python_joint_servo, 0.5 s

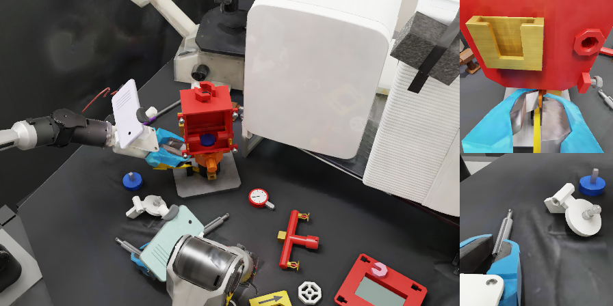R joints 11 103 -32 81 61 -14, 199 9 17, -2 86 -51, 100 1 -2, 14. L joints -8 92 -54 -78 29 -127, 447 57 95, 62 -60 -50, -70 -72 0, 10. Camera -191 -482 1119, 53 34 -78, 54 -84 0
right.servo_j([0.185, 1.796, -0.551, 1.409, 1.073, -0.243])
right.gripper.move(0.014)
left.servo_j([-0.134, 1.597, -0.943, -1.360, 0.501, -2.225])
left.gripper.move(0.010)

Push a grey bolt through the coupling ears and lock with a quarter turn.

right.servo_j([0.164, 1.543, -0.638, 1.254, 1.122, 0.124])
right.gripper.move(0.000)
left.gripper.move(0.000)
